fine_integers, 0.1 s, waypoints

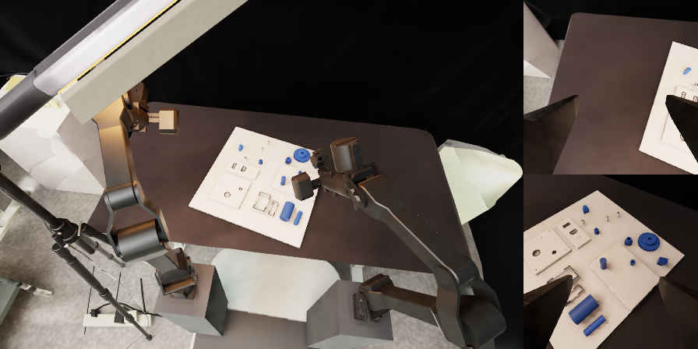R 295 -72 203, 63 38 -68, 52 -86 0, 79. L 335 378 284, 58 7 -81, 12 -99 0, 79. Camera -165 42 848, 56 3 -83, 11 -99 3
29481,-7152,20266,-25932,-7238,-11379,7940,33488,37813,28411,-29487,-1756,-9542,7949

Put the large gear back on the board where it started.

29368,-7233,19513,-25953,-7177,-11398,7948,33414,37905,28441,-29491,-1734,-9468,8057
